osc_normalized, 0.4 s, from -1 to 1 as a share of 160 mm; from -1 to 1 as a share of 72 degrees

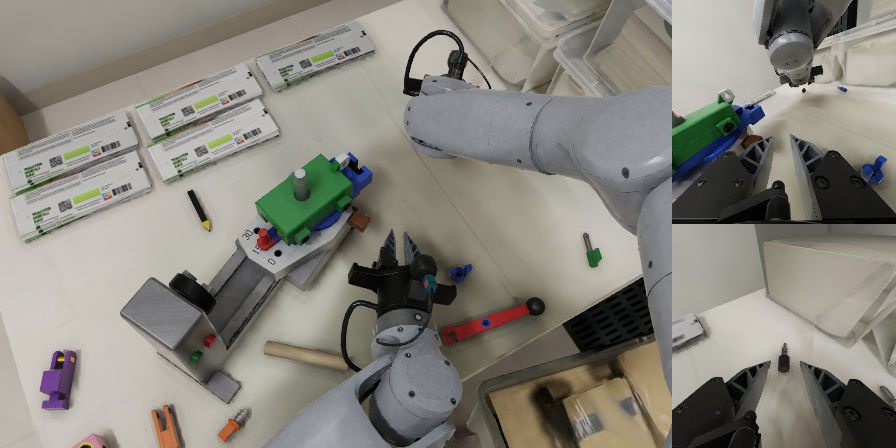R 609 -460 41, 55 -55 -63, -71 -70 0, 36. L 385 -215 85, 83 -44 -33, -53 -80 -28, 18. Camera 117 23 809, 41 -21 -89, -47 -89 0

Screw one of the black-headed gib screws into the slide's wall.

[0.038, -0.033, -0.091, -0.001, -0.001, -0.010, 0.11, 0.000, 0.000, 0.000, 0.000, 0.000, 0.000, 0.55]
